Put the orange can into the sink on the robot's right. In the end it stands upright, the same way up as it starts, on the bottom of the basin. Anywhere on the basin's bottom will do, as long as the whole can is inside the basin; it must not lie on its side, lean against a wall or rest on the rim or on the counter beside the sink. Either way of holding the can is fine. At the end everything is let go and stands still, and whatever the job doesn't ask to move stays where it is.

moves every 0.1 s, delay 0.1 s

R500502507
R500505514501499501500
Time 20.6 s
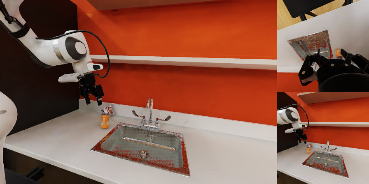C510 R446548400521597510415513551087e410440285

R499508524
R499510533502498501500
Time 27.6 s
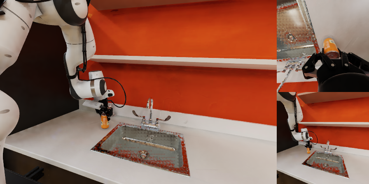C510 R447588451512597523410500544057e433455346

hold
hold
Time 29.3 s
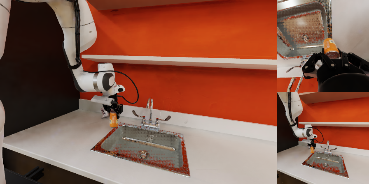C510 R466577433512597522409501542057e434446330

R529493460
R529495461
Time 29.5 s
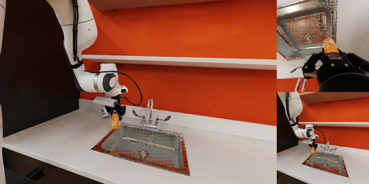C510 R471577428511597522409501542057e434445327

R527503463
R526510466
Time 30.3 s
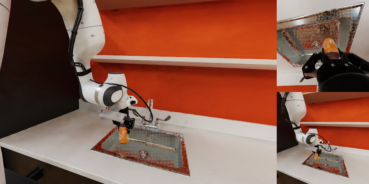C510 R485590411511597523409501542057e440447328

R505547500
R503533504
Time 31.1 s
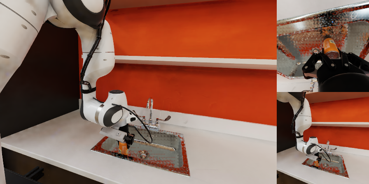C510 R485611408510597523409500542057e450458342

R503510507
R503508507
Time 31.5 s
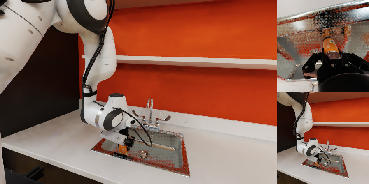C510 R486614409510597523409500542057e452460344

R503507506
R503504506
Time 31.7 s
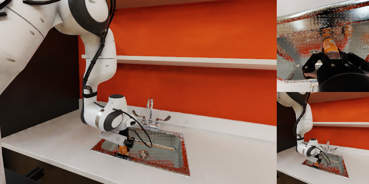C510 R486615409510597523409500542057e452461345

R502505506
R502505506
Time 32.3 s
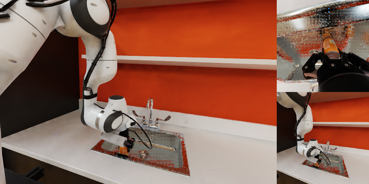C510 R486616409511597524409500542057e452462346

R501505504
R501505504
R501505503
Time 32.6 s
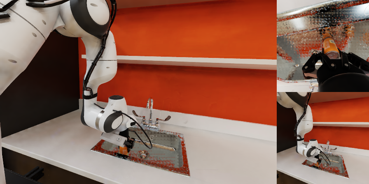C510 R486616410511597524409500542057e452462346

R500505502
R500505501
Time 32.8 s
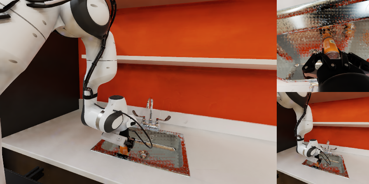C510 R486616410512596524409501542057e452462346

R499505500
R499505500
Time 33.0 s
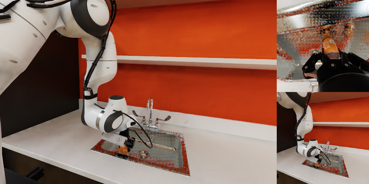C510 R487616410512596524409501542057e452462346

R499505499
R499502499499501501531
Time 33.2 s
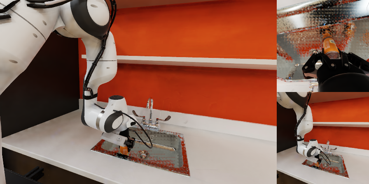C510 R487616410512596524409501542057e452462346

R499500499499501501531
R499499499499501501531
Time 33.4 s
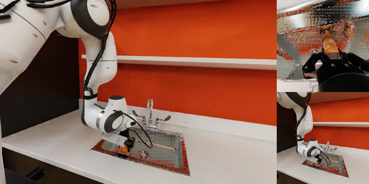C510 R487616410512596524409501542060e452463346

R499497499499501501524
R499486499499501501516
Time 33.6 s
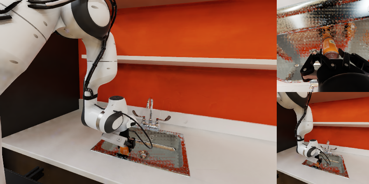C510 R486617410511596524409500542080e452463347

R498477498500501501507
R497460495
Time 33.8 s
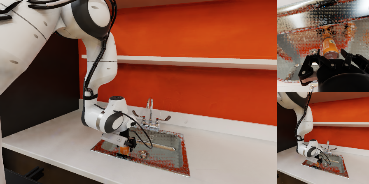C510 R487617411512596524409501542088e452463346

R495445491
R493434486
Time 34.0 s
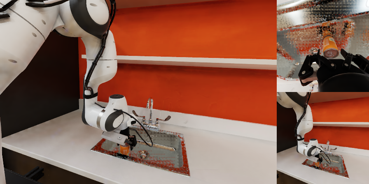C510 R487614412512596525409500542088e451461345

R492428481
R491435478
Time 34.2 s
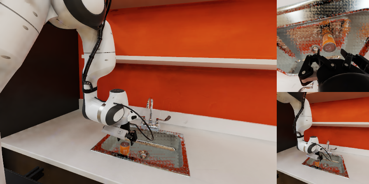C510 R487606413512596525409500542088e449456340

R491444477
R492462478
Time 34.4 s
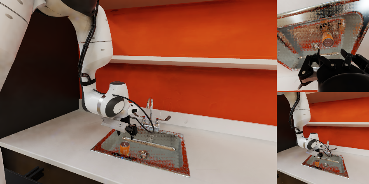C510 R487597412511596526409499542088e446451333

R493477481
R494488483
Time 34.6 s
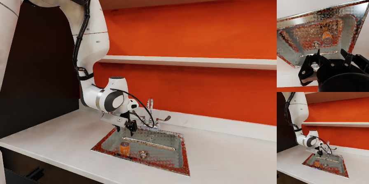C510 R486592411512596526410500543088e443448329

R494493485
R495494487
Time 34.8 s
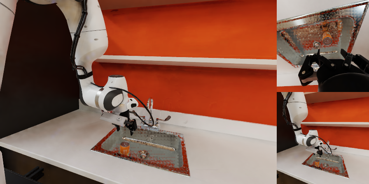C510 R486591410512596525410500543088e443447328

R496493488
R497492490
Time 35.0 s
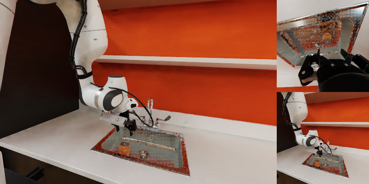C510 R485591409511596525410499543088e442447327

R498493492
R499495495
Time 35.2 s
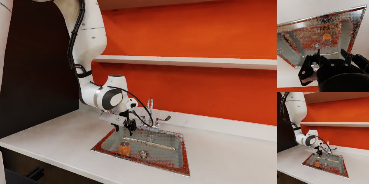C510 R485590408511596524410499543088e441446326

R499498498
hold
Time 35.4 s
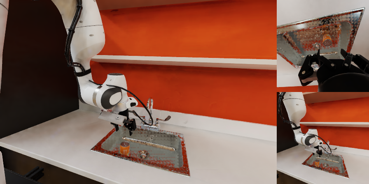C510 R485589407511597524410500543088e440445325

R500502502
R501502502
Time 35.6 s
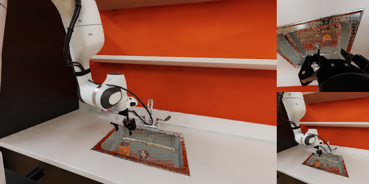C510 R485589407511597524410500543088e440445324

R501502502
R501502502
R501502502
R501502502
R501502502
R501502502
R501502502
R501501503
R501501503
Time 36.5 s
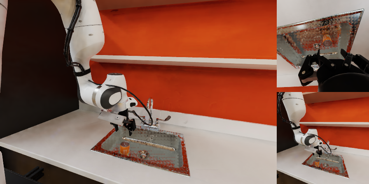C510 R484589406511597523410500543088e440445325

R501500503
R501500502
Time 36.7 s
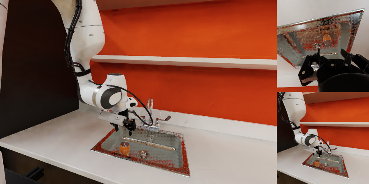C510 R485589407511597523410500543088e440445325

hold
hold
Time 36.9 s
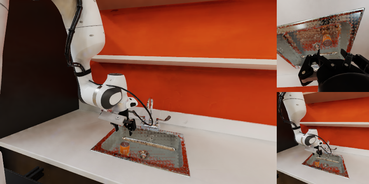C510 R485589407511597523410500543088e440446325

hold
hold
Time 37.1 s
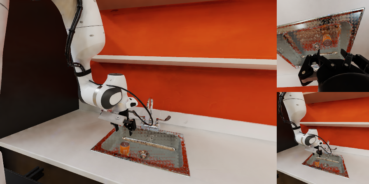C510 R485589407511597524410500543088e440446325

hold
hold
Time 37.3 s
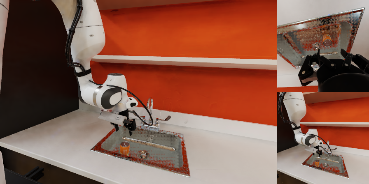C510 R485589407511597524410500543088e440446325

hold
hold
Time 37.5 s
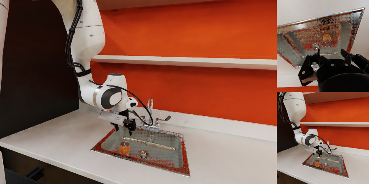C510 R485589407511597524410500543088e440446325

hold
hold
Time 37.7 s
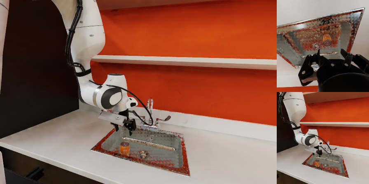C510 R485589407511597524410500543088e440446325

hold
hold
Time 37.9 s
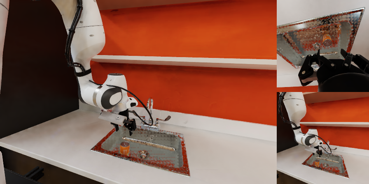C510 R485589407511597524410500543088e441446325

hold
hold
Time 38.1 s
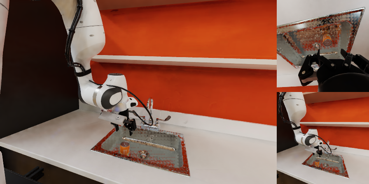C510 R485589407511597524410500543088e441446325

done
